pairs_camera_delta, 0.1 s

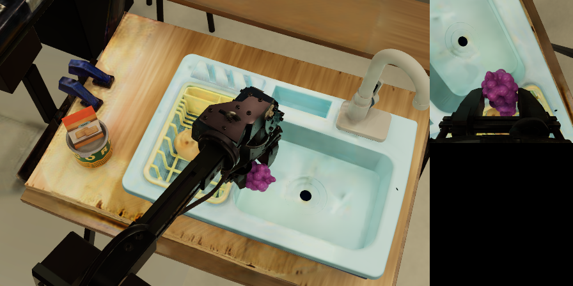R 48 35 759, 3 47 88, -75 59 -29, 40. Camera 798, 0 -47 -89

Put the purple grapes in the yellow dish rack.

position x=-53 y=-18 z=+11 rotation rx=+0.2 ry=-11.5 rz=-17.7 grip=-40
